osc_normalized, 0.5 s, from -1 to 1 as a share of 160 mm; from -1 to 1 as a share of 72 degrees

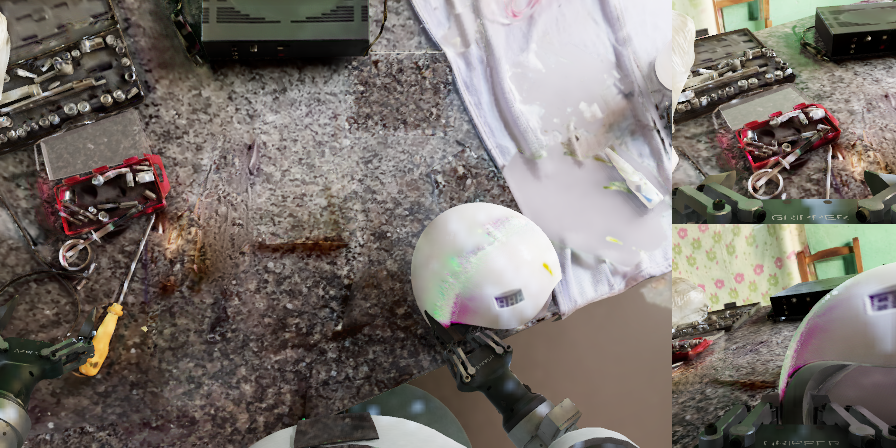R 230 -162 70, 84 50 -22, 44 -86 -26, 22. L 295 343 165, 77 -22 -60, -27 -96 0, 102. Camera 95 -2 1256, 23 -3 -97, -12 -99 0

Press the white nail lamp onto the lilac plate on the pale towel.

[0.350, -0.150, 0.033, 0.003, 0.000, -0.055, 1.00, 0.000, 0.000, 0.000, 0.000, 0.000, 0.000, -1.00]
